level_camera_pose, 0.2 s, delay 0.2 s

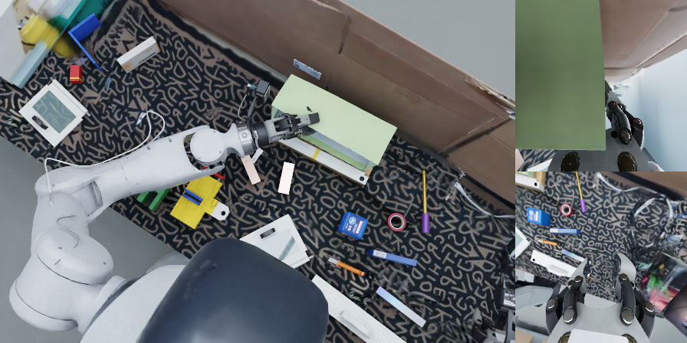R 467 1036 -122, 12 85 51, 98 0 -21, 41. L 127 1078 304, 96 -1 29, -1 -100 -1, 2. Camera 1272, 0 99 17, 100 0 0
R617759220512585551598500479041 L532769326596499529499400499002

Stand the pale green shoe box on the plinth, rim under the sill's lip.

R617759220512585551598500479040 L533769326596498529499400498000
